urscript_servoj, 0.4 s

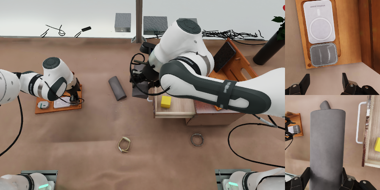R joints 20 3 30 -109 14 127 43, 387 -6 360, 0 35 -94, -1 -94 -35, 63. L joints -18 13 -1 -138 0 155 -111, 486 358 75, 7 1 -100, 100 4 7, 66. Camera 14 7 1021, 45 -3 -89, -1 -100 2
servoj([0.3551, 0.0582, 0.5203, -1.8947, 0.2446, 2.2108, 0.7540]) # right
rq_move(73) # right
servoj([-0.3225, 0.2332, -0.0092, -2.4089, -0.0023, 2.7035, -1.9417]) # left
rq_move(66) # left

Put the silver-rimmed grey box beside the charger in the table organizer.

rq_move(186) # right
servoj([-0.2762, -0.0296, -0.1469, -2.6137, -0.5704, 2.8815, -1.2467]) # left
